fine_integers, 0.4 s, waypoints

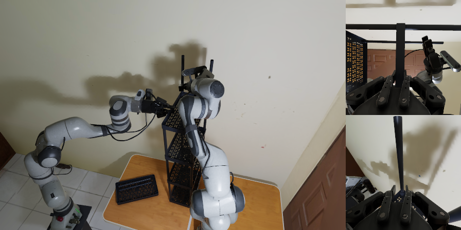R 441 -259 867, 77 44 -47, 49 -87 0, 34. L 337 -201 771, -4 -100 0, 0 0 100, 28. Camera -585 -351 1545, 74 12 -66, 15 -99 -1
44137,-25895,86650,-24029,-6367,-14531,3429,33691,-20058,77093,15674,-302,-321,2801

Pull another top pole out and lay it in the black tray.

48096,-23848,84417,-24028,-6370,-14536,4989,33691,-20060,77096,15665,-305,-318,25
